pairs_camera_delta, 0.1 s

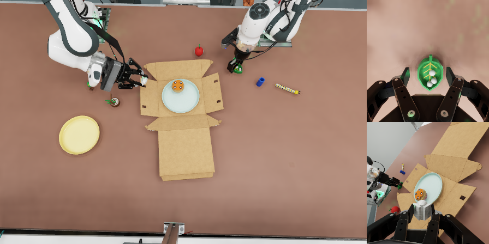R -174 -182 889, 79 22 58, -50 77 40, 41. L 271 -284 1055, 0 31 95, 72 -66 22, 72. Camera 927, 0 -32 -95

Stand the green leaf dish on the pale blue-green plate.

R: position x=+0 y=+0 z=+0 grip=-14 | L: position x=-1 y=+0 z=+1 rotation rx=+0.1 ry=+0.0 rz=+0.0 grip=-39
